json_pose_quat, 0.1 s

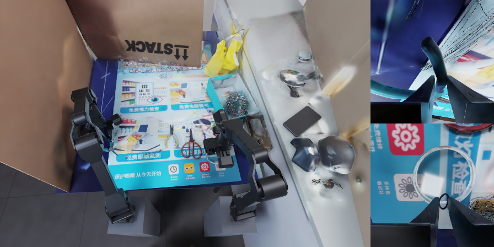R 254 -172 52, 1 0 -100, 100 8 1, 8. L 324 350 49, -33 -22 -92, 54 -84 1, 11. Camera -97 5 918, 50 -2 -86, -1 -100 2
{"right": {"position": [0.254, -0.172, 0.052], "rotation": [0.002, 0.679, 0.734, 0.004], "gripper": 0.008}, "left": {"position": [0.324, 0.350, 0.049], "rotation": [0.062, 0.940, 0.274, -0.193], "gripper": 0.011}}

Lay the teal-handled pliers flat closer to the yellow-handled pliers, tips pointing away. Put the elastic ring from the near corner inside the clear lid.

{"right": {"position": [0.255, -0.160, 0.052], "rotation": [0.003, 0.679, 0.734, 0.003], "gripper": 0.000}, "left": {"position": [0.325, 0.338, 0.048], "rotation": [0.111, 0.862, 0.454, -0.196], "gripper": 0.000}}
